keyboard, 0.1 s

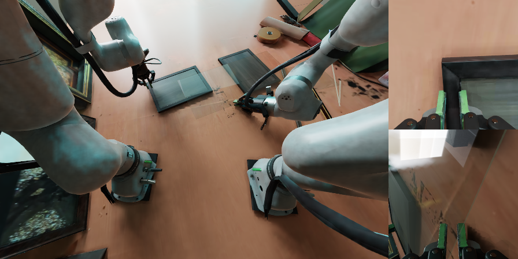R 225 579 427, -60 57 56, 41 82 -40, 16. L -307 574 568, 1 100 0, 91 -1 42, 19. Camera 600, -3 91 41, 100 3 0

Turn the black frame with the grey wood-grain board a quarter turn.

R> x16 L> x19
